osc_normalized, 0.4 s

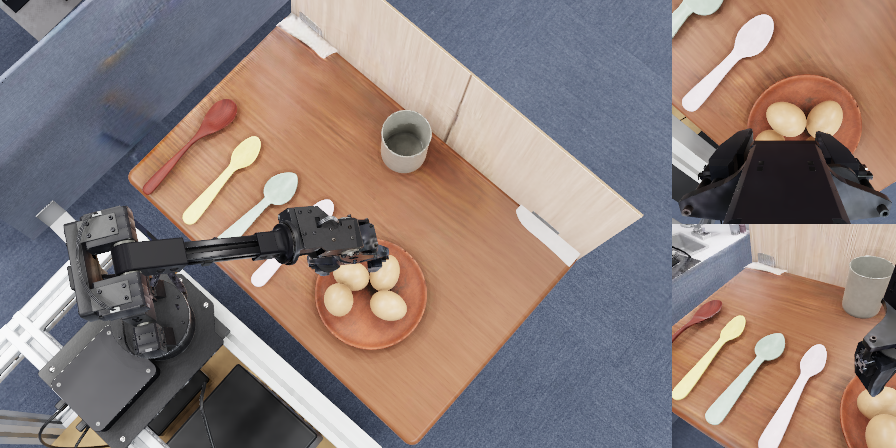R 220 -143 98, 1 -1 -100, 74 -67 1, 50. Camera 51 -298 1210, 17 18 -97, 67 -74 -2

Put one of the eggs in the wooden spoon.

[0.028, -0.174, -0.032, -0.014, -0.008, 0.449, -1.00]
